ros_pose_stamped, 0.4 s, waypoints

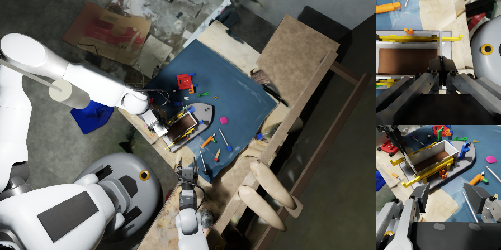R 442 -72 136, 45 63 -63, 82 -58 1, 59. L 423 92 99, 1 -49 -87, -100 1 -2, 4. Camera 463 -40 1087, 8 11 -99, 81 -59 0
right_pose: {position: {x: 0.4423, y: -0.0720, z: 0.1363}, orientation: {x: -0.801, y: -0.417, z: -0.383, w: 0.195}}
right_gripper: {position: 0.0588}
left_pose: {position: {x: 0.4227, y: 0.0915, z: 0.0990}, orientation: {x: 0.681, y: -0.688, z: 0.183, w: 0.172}}
left_gripper: {position: 0.0039}

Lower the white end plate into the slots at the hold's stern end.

right_pose: {position: {x: 0.4432, y: -0.0733, z: 0.1359}, orientation: {x: -0.801, y: -0.417, z: -0.384, w: 0.193}}
right_gripper: {position: 0.0593}
left_pose: {position: {x: 0.4221, y: 0.0905, z: 0.0915}, orientation: {x: 0.680, y: -0.687, z: 0.187, w: 0.175}}
left_gripper: {position: 0.0000}
